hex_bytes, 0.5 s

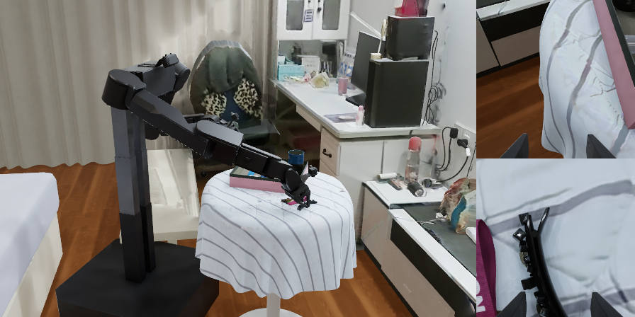R 247 767 1613, 47 85 23, 42 1 -91, 40. L 15 695 2129, 82 50 -28, -33 1 -95, 36. Camera 788, 0 34 94, 100 0 0

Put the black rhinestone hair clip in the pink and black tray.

7F2817805800800800998800800800800800800A65
